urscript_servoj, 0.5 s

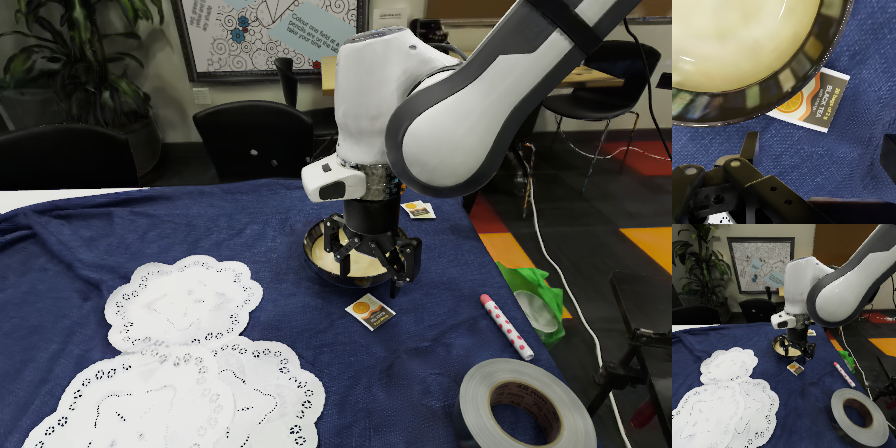R joints -16 31 10 -115 -8 144 -78, 593 -59 79, -1 1 -100, -97 24 2, 82. Camera 502 354 479, 27 -78 -56, -95 -32 -2
servoj([-0.2864, 0.5402, 0.1820, -2.0155, -0.1356, 2.5190, -1.3634])
rq_move(18)

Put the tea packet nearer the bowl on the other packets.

servoj([-0.2835, 0.5630, 0.1757, -1.9923, -0.1569, 2.5259, -1.3511])
